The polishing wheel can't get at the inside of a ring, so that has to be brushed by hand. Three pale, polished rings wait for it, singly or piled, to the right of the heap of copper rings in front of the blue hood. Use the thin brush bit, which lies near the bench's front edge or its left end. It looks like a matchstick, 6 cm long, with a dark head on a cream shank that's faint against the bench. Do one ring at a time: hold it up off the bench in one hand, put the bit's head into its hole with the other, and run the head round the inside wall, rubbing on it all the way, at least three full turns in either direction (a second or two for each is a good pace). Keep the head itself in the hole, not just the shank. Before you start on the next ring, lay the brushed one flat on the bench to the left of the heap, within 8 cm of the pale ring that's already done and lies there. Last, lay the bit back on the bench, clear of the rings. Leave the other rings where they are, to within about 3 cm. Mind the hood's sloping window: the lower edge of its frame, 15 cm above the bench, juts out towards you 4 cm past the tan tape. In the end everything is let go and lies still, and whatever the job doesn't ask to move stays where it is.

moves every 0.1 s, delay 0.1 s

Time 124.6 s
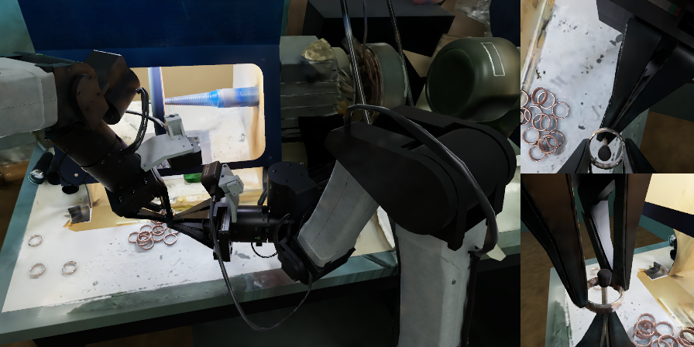C543 R476614341400509504504511599002 L475608342543590513547491412022

R501505498 L501496502
R501504498 L501496502
R501505499 L501496502
R501504499 L501496502
R501504499 L501496502
R501504498 L501496502
R501504498 L501496502
R501504499 L500496502
R501504499 L500496502
R501504499 L500497502
R501504498 L500497502
R500504498 L500497502
R501504498 L500497502
R501504499 L500497502
R501504499 L500497502
R501504499 L500497502
R501504499 L500497502
R501504499 L500497502
R501504498 L500497502
R501504498 L500498501
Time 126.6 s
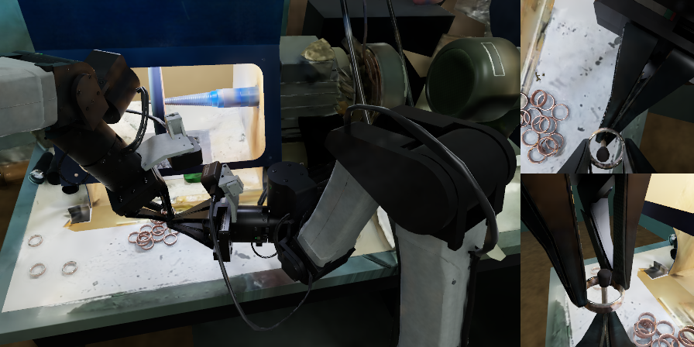C543 R476614341400509503504512599002 L476607342543589513547490412022

R501504498
R501504499
R501504499
R503512496494499496499
R505520494489498493499
R504521492488498493499
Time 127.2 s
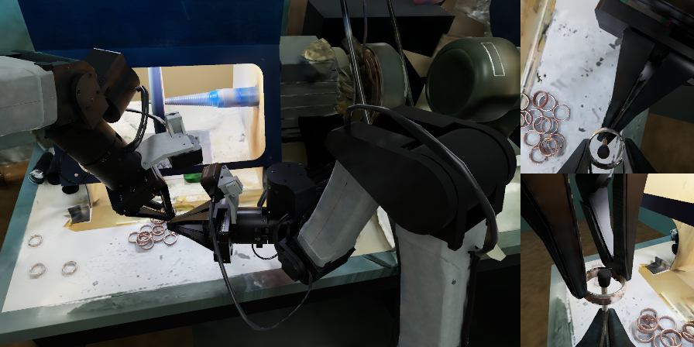C543 R476616341401512503505516599002 L476607343543589513546491412022

R502516493491499494499
R501512495494500495499
R501509496496501497499
R511503498499500499499 L488500499501496501490
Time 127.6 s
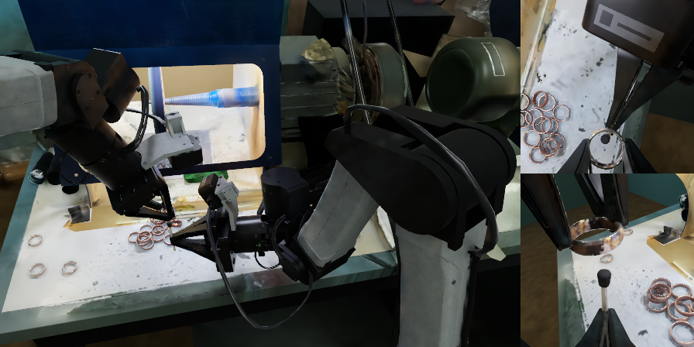C543 R477622339402519500505527596002 L476607343543589513546491412022

R522501499 L476501498502493503490
R521499497504496496499 L464505492502489503490
R515494498510491494499 L456514484501487503490
R506488498514490497499 L464517483498489503490
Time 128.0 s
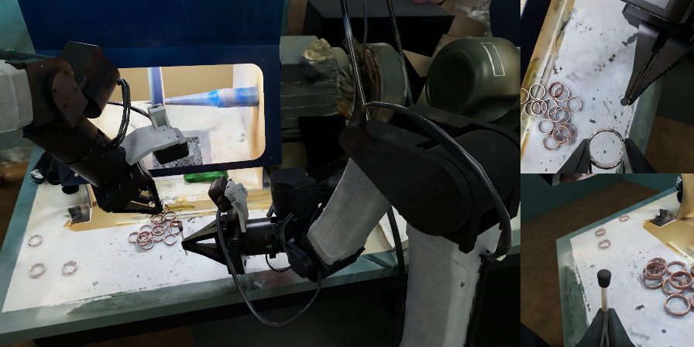C543 R482625338403526498507532594002 L469605343543588521552495415022

R498484501520489498499 L466521482498489503490
R494489499519488495499 L465525481498488502490
R492492497519488494499 L461528478498487502490
R491490500521488495499 L461527478498487501490
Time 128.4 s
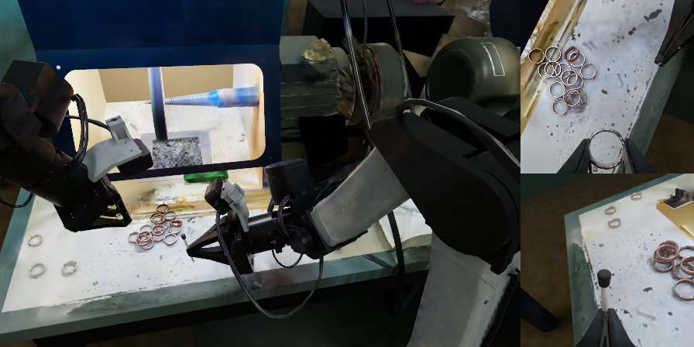C543 R483625336407535490500527596002 L458608339539587529563497422022

R490492499521487493499 L461528477498487500490
R491493501520488494499 L466527478498488499490
R490494502520488494499 L468527477498489499490
R491498502518488493499 L468527477498489499490
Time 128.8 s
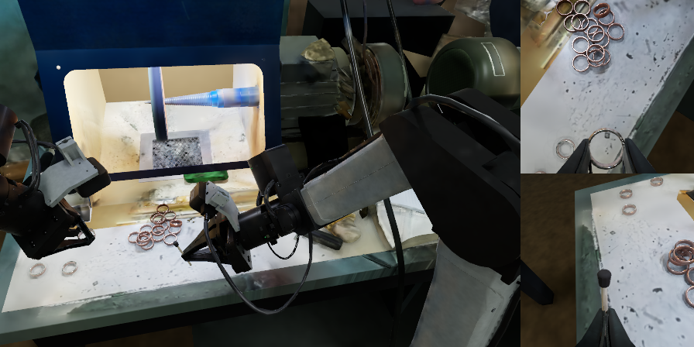C543 R482625334413546483490518598002 L445613334534586537574499433022

R491500501516488492499 L467527477498489499490
R491500503517488492499 L468529478499489499490
R491502502516487491499 L469531478499490499490
R491504503515488491499 L474530478498491498490
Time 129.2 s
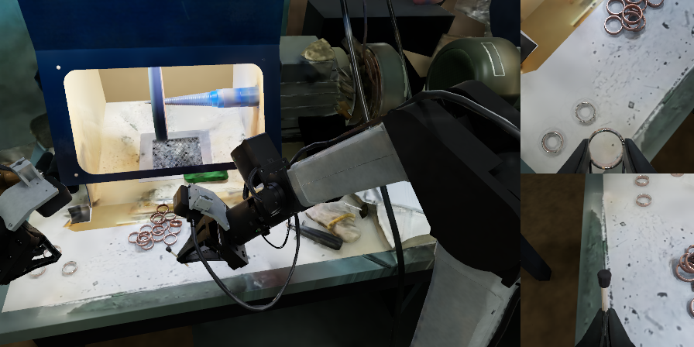C543 R480625333421557478480509598002 L432619330528585544583502445022

R490506503515487490499 L480536480498491498490
R490509502514486488499 L485543483498490498490
R492508503512489490499 L493538484496492498490
R491508505513488490499 L500539484493494497490
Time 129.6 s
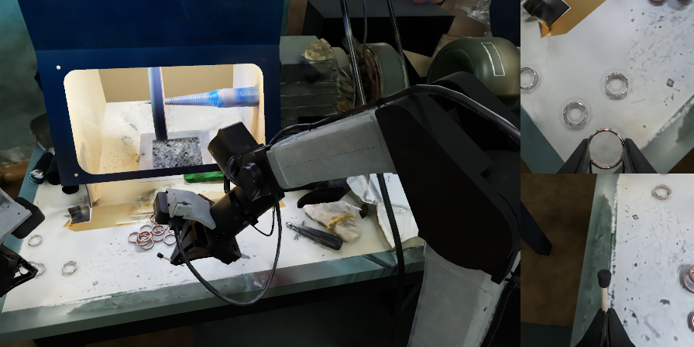C543 R477625332431568475468502595002 L423627328521583551589506454022

R492509505513487487499 L503540487493495498490
R489509505515484485499 L505539486492496497490
R489509507516483485499 L507535484491497496490
R489510508517483485499 L506526486491497497490
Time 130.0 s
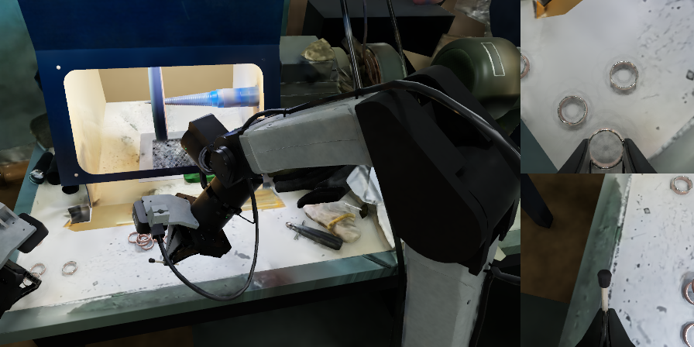C543 R474625332445580474455498589002 L422634328520583552589507456022

R491512509516484484499 L506521486492497497490
R492514509516484483499 L505518487493497497514
R493515509516484483499 L506517486493498497514
R495516509516483483499 L506517486493498497512
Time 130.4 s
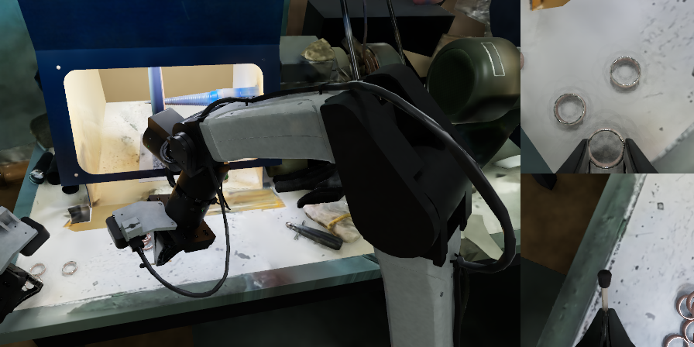C543 R471626333463590478440495580002 L422636328520583552590506457029

R496516509515483483499 L506517486493498497500
R498517509515483483499 L508515487493499496500
R498517509515483483499 L510513488494499495500
R500518508515483482499 L509513488494499495500
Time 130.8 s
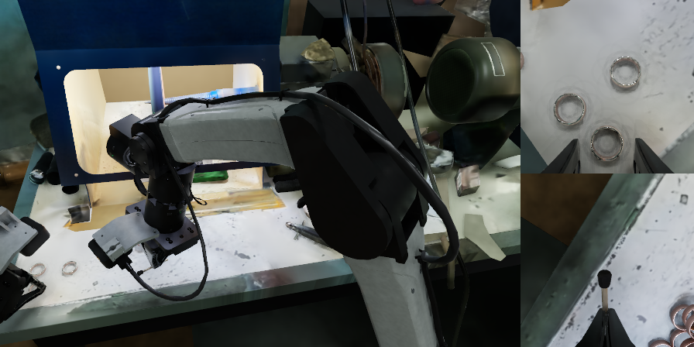C543 R469629333482597486427497568002 L422636328520583552590506457035

R500517508515483482499 L509513488494499495500
R501522507512487486499 L509514488494499496500
R502525507509491491499 L509514488494499496500
R503526506506495493499 L509514488494499496500
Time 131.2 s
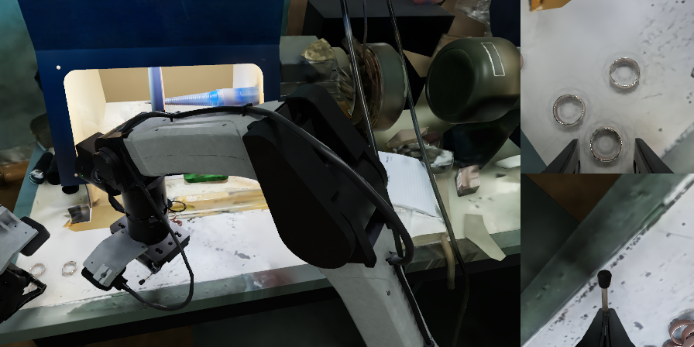C543 R468633334499600497418501557002 L422636328520583552590506456035

R505523503503497494499 L509514488494499496500
R507524499501497494499 L509514488494499496500
R506524498500497495499 L509514488494499496500
R506523497500497495499 L507512490495499496500
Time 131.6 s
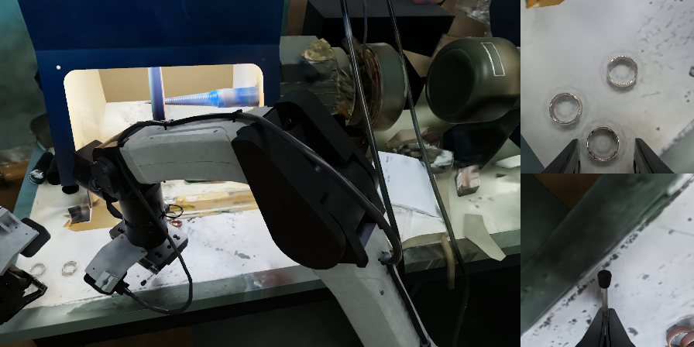C543 R467636335500600501417500555002 L423636327521583551590504457035

R507520496499498495499 L505508493496499497500
R507517495499498495499 L503504496
R506516496499498496514 L502503497
R506516496499498496514 L502503497
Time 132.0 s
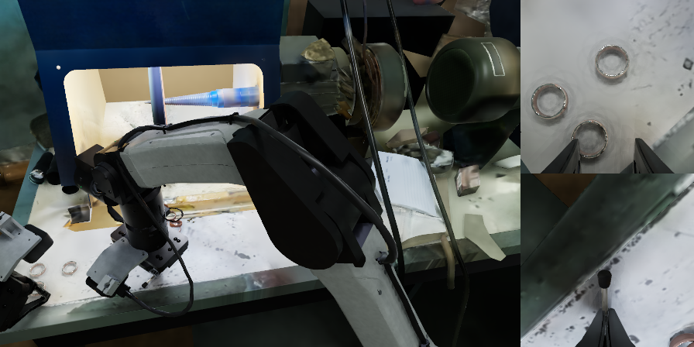C543 R467638335500600501416500555003 L424638326522584549590501457035

R506515496499498496510 L502503497
R506514496499498496500 L502502497
R506514496499498496500 L502502497
R505512496499498496500 L502502498
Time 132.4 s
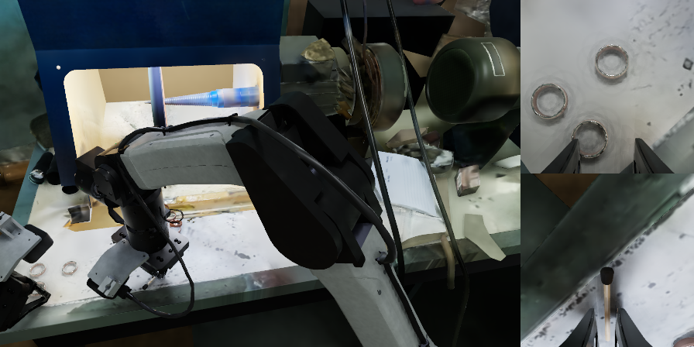C543 R468639335501600501416501554014 L424638326522584549590501457035

R503506498499499498500 L502502498
R501503500499501499500 L502502497
R500500501 L502502497
R500499501499502500500 L502502498
R498499502 L502502498
R499499502 L502502497
R499499503 L502502497
R499499503 L502502497
R499499503 L502502497
R498499502 L502502497
R499499502 L502502498
R498499502 L501502498
R498499502 L501502498
R498499502 L501502498
R498499502 L501502498
R498499502 L501502498
R498499502 L501502498
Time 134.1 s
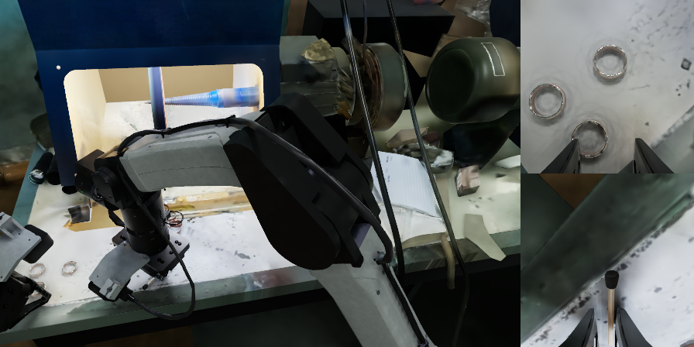C543 R468640335502600501416501554014 L424638326523584549590500457035

R498499501
hold
hold
hold
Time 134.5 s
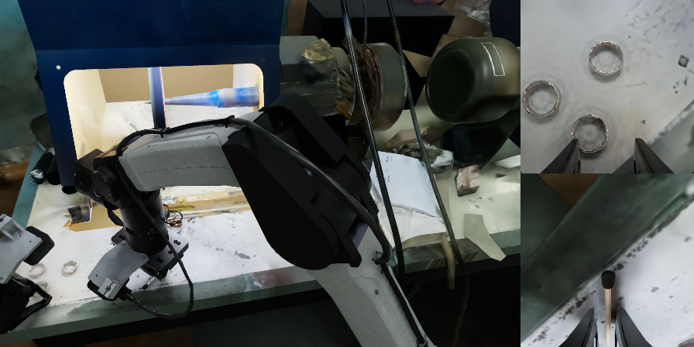C543 R467640335502600501416501554014 L424639325523585548590500457035

R499491500 L499492500
R500483500 L498484499
R500467493 L496465500
R499454487 L492446505506500504500
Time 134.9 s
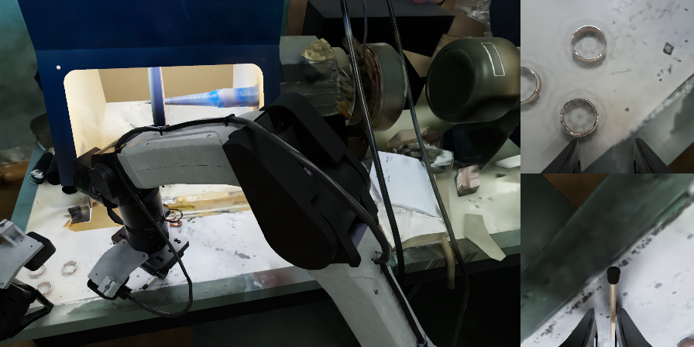C543 R468638335504600499416504555014 L427639321526587542590493457035

R499445479502500504500 L490437505510500506500
R494438472504499508500 L491438499511500506500
R493444474504500509500 L493452495509501505500
R496457479503500507500 L493462499509501505500
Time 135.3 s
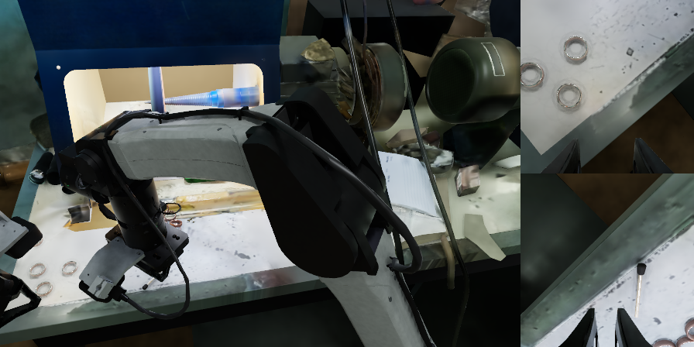C543 R470627328506600498416506554014 L428625317526587542591493458035

R499473488502501505500 L492473504508501505500
R499481494502501504500 L491479507507501504500
R499483497502500504500 L491483509507501504500
R500483498502500504500 L491484509507501504500
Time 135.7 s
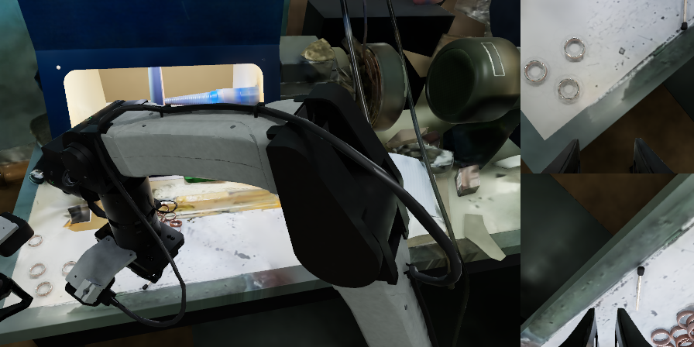C543 R469622324505600499417505555014 L428620315525587543590495458035

R500483497502499504500 L492484509507501504500
R500483498502499504500 L492485509506500504500
R500483498502499504500 L492485509506500503500
R500483498502499504500 L492485509506500503500
R500483498502499504500 L492485509506500503500
R499483498502499504500 L492484509506500504500
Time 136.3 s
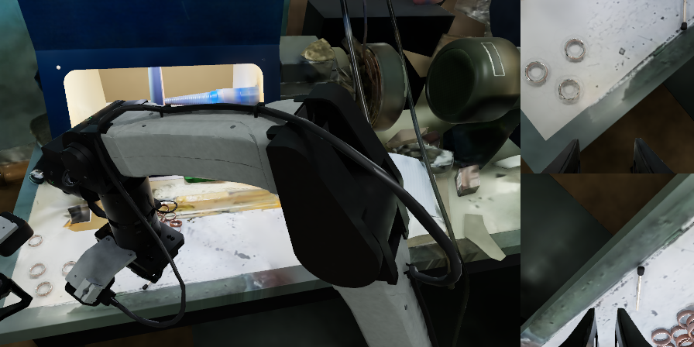C543 R469622324505600499417504555014 L428620315525587543590495457035

R500485497501499504500 L492484509506500504500
R500491498 L493487507505500503500
R501496498 L494490506505500503500
R501498498 L494490506505500502500
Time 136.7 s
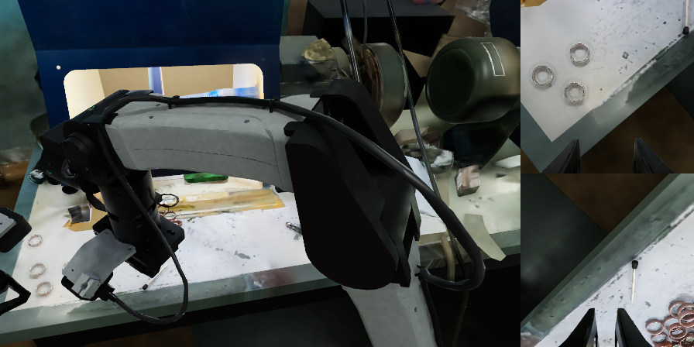C543 R469619324502600501417501555014 L427619316525586545590496457035

R501498498 L495490505504500502500
R501498498 L495490505504501503500
R501498498 L495490506504501503500
R501498498 L495490506504501503500
R501498498 L495490505504501503500
R501499498 L495490505504501503500
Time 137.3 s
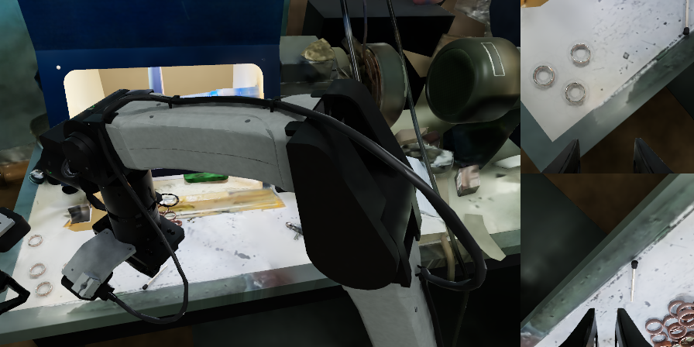C543 R469619324501600501417501555014 L427619316525586545590496457035

R501501498 L495490505504500503500
R501502499 L495490505504500502500
R501502499 L495491505504500502500
L495491505504500502500
